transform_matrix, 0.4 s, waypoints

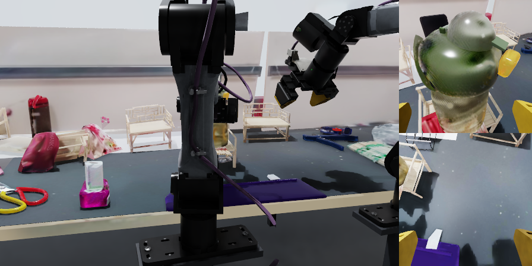R 276 -120 197, 63 7 -78, 12 -99 0, 92. L 348 98 175, 88 -42 -22, -43 -90 1, 93. Camera -497 368 339, 93 -26 -25, -27 -96 0
right matrix: 0.771 0.115 0.626 0.276 0.092 -0.993 0.069 -0.120 0.630 0.004 -0.776 0.197; gripper: 0.092
left matrix: 0.203 -0.428 0.881 0.348 -0.088 -0.904 -0.419 0.098 0.975 0.007 -0.221 0.175; gripper: 0.093

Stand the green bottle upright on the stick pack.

right matrix: 0.771 0.116 0.626 0.276 0.092 -0.993 0.070 -0.120 0.630 0.003 -0.777 0.197; gripper: 0.093
left matrix: 0.291 -0.438 0.851 0.312 -0.140 -0.899 -0.415 0.117 0.946 0.001 -0.323 0.188
